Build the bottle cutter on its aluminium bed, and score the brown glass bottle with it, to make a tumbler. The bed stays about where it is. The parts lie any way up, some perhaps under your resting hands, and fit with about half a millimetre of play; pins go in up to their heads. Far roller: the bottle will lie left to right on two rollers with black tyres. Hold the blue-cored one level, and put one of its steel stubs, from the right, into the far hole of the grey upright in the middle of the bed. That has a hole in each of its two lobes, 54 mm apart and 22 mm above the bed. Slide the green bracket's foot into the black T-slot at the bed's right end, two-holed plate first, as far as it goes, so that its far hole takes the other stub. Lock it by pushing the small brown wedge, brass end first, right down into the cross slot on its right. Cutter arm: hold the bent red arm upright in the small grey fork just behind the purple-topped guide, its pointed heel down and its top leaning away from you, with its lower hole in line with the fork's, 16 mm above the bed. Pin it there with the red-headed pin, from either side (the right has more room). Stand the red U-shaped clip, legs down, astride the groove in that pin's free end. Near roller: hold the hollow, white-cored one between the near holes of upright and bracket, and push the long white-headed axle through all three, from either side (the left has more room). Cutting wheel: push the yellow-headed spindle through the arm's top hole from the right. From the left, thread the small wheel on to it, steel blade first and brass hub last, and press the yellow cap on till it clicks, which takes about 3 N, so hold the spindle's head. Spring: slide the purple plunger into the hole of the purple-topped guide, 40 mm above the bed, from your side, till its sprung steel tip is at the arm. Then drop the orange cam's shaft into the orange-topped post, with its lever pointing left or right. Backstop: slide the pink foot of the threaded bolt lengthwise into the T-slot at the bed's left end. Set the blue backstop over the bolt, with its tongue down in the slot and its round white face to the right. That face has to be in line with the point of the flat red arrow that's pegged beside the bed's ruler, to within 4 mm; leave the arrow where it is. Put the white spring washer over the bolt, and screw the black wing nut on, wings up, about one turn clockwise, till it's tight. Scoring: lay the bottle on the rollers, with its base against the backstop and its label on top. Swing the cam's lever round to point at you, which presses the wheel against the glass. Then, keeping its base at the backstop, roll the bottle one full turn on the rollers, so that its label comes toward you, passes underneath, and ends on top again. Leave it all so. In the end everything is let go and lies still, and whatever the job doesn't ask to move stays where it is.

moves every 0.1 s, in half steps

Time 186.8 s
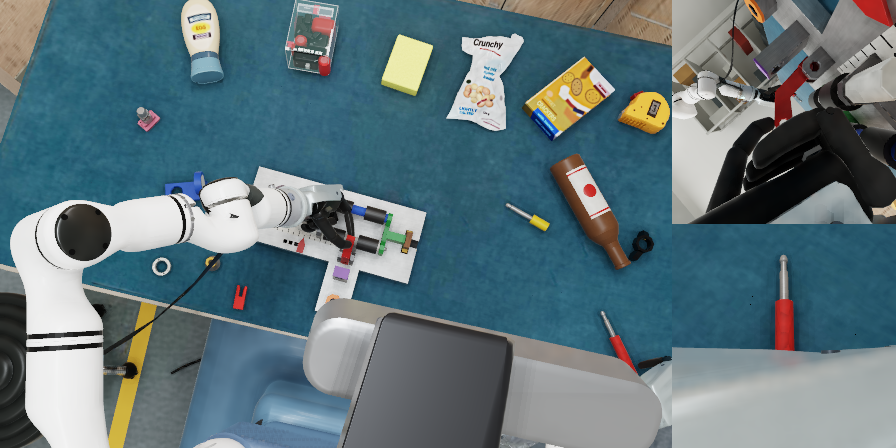C579 R632775239481587547593500536027e609686183 L510757292580527446518574564016e436656276

R498514502
R498512502
R498512502
R498514502
